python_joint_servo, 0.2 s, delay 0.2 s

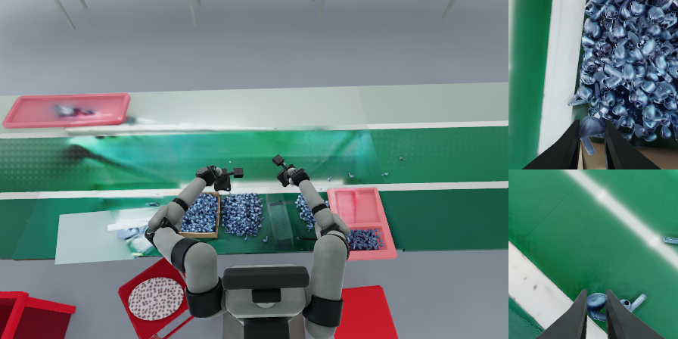R joints -23 16 -24 -81 -1 51 -34, 585 -110 55, 40 36 -84, 66 -75 -1, 13. L joints -41 37 -46 -85 -7 32 -68, 511 143 99, -2 -32 -95, -99 -12 6, 18. Camera -118 13 1260, 53 0 -85, -3 -100 -2
right.servo_j([-0.406, 0.277, -0.413, -1.406, -0.017, 0.885, -0.598])
right.gripper.move(0.013)
left.servo_j([-0.709, 0.641, -0.801, -1.490, -0.119, 0.552, -1.191])
left.gripper.move(0.018)

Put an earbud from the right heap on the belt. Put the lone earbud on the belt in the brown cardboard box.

right.servo_j([-0.442, 0.126, -0.353, -1.207, -0.081, 0.801, -0.551])
right.gripper.move(0.008)
left.servo_j([-0.658, 0.890, -0.787, -1.687, 0.021, 0.537, -1.092])
left.gripper.move(0.013)
